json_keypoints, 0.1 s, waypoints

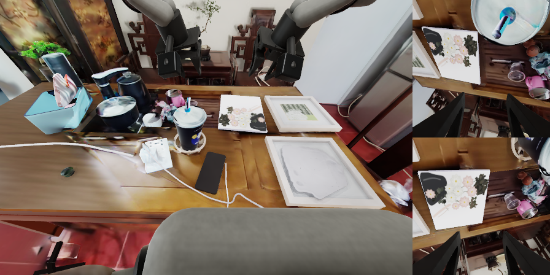R 462 -83 269, 31 23 -92, 1 97 25, 46. L 479 104 266, 28 -27 -92, 16 96 -23, 46. Base. Camera 64 60 432, 69 0 -72, 0 -100 0
{"right": {"points": [424.7, -110.9, 379.5, 462.0, -115.1, 260.8, 462.5, -51.2, 277.1]}, "left": {"points": [446.2, 136.4, 376.7, 484.6, 135.6, 258.3, 474.0, 72.2, 273.8]}, "base": [0.0, 0.0, 0.000]}

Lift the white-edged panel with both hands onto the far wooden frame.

{"right": {"points": [425.3, -111.7, 379.1, 462.5, -115.7, 260.4, 463.1, -52.2, 276.6]}, "left": {"points": [446.6, 136.1, 376.9, 484.5, 135.5, 258.4, 474.0, 72.3, 273.6]}, "base": [7.3, -7.2, -0.001]}
